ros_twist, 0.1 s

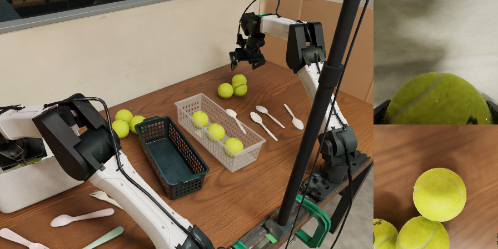R 545 -448 112, 38 -15 -91, -44 -90 -3, 92. L 563 419 79, 56 -20 -80, -21 -97 9, 65. Camera -193 437 655, 63 -49 -60, -61 -79 1

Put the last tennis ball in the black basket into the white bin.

right_twist: {linear: {x: 0.000, y: 0.000, z: 0.000}, angular: {x: 0.00, y: 0.00, z: 0.00}}
right_gripper: {position: 0.092}
left_twist: {linear: {x: -0.009, y: 0.008, z: 0.004}, angular: {x: -0.01, y: 0.04, z: 0.00}}
left_gripper: {position: 0.023}
